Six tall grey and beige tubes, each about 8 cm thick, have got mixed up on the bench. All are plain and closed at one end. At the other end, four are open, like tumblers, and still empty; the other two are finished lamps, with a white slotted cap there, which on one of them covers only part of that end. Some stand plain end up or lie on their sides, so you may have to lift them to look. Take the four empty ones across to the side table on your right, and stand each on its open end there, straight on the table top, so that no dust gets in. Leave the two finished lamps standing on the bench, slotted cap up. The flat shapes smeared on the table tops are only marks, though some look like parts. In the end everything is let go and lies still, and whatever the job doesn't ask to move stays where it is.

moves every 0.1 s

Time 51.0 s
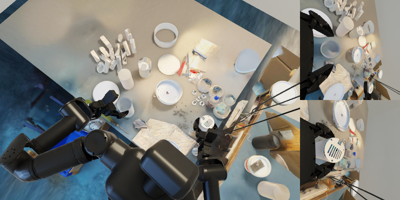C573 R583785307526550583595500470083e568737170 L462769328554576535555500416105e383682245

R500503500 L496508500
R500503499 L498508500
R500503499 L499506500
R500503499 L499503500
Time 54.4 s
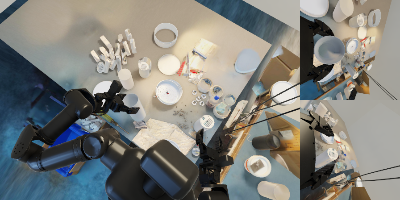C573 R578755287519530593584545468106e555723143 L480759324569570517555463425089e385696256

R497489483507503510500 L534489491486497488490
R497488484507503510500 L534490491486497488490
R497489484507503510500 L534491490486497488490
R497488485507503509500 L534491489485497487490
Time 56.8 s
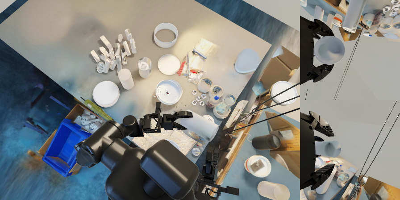C573 R576731270526500597544589488106e535705129 L558743298598482505481409536089e425739256

R500499502 L516492495497499496490e504503510
R500499502 L515492493498501497490
R499499502 L512493494498501497490
R499499502 L508493498498500497490
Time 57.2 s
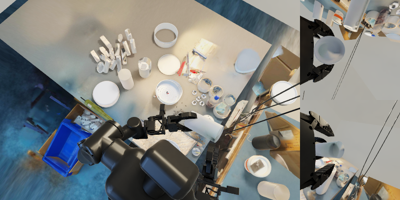C573 R576731270526500597544589488106e535706130 L563742296598479505479410539089e427740258

R499499502 L507493498e499500509
R500499502 L507494498e497500512
R500499502 L507493495
R500500502 L507492496
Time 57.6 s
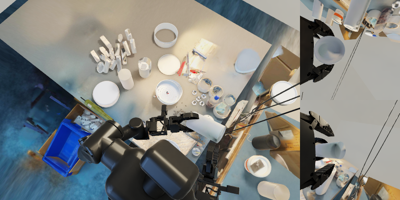C573 R576730271526500597544589488106e536706130 L565742295598479506478411540089e427740261

L506492498
R499500502 L506493497e500500507
L504494498e499500507
L502493498
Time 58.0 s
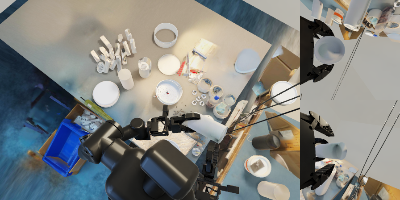C573 R576730271526500597544589488106e536707130 L567741295598479506478411539089e427740262

L501493499
L501494499
L501494499
L501495499
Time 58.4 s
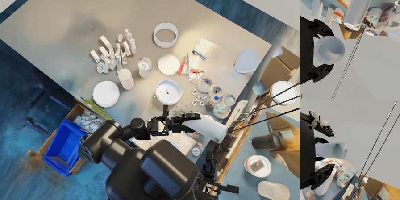C573 R576731271526500597544589488106e536707130 L567741295597478506478411540089e428740262

L501496499
L501498500
hold
hold
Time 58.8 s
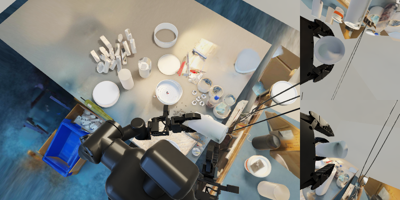C573 R576731271526500597544589488106e536708131 L567740295597478506477411540089e428741263

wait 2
R503500509
R506499518
R509498525
R510499529
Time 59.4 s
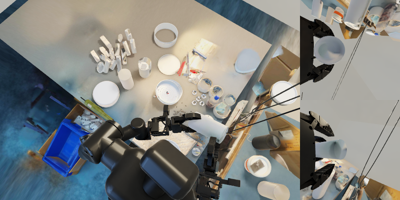C573 R579731279526501597543589487106e538715135 L567740295597478506477411540089e428741263

R508498527 Le495498507
R506498523 Le495498508
R504499515
R503500509
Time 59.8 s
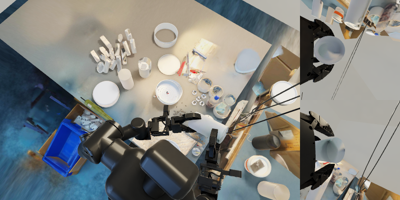C573 R581730287526500597544589488106e541723142 L567740295597478506477411540089e427740264

R501501503500500500464
R501501501500500500464
R500502500500500500469
R500501500500499500482
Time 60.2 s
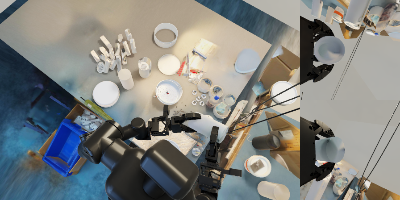C573 R581730288526500597544589488090e541724143 L567740295597477506477411540089e427740264

R500501500500499500482
R500500500500500500481
L499500500500500500517
L499500499500500500517
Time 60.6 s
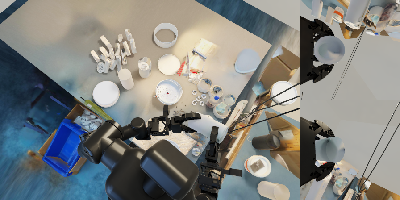C573 R581731288525500597544589488090e541724143 L567739295597477506477411539094e427740265

L499501499500500501514
L499503500500500501507
R508495494 L490506500
R514491489 L482508499e483492503
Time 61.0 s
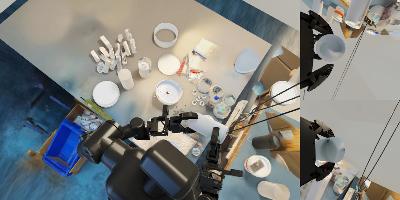C573 R583730286526501597543589488090e543722141 L565739294597476505476411539105e425739265

R520488484 L473511499
R523489482 L469511498501500502500
R524501479 L467512506505499505500
R522510477 L468510515508498507500
